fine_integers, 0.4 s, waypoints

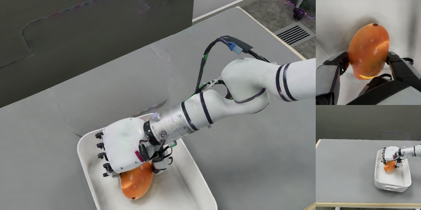R 328 297 32, 26 2 -96, -8 100 0, 59, tips 36 29 153, 38 114 159, 11 69 89, -8 71 85, -27 74 81. Camera -98 271 764, 63 -3 -77, -5 -100 0
32770,29674,3167,-1143,28733,164,5931,3555,2883,15276,3787,11393,15894,1056,6885,8910,-838,7090,8468,-2732,7414,8118

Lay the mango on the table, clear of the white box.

32642,29963,12215,-1141,28722,192,1576,3556,2878,15276,3787,11393,15894,1056,6885,8909,-838,7090,8467,-2732,7414,8117
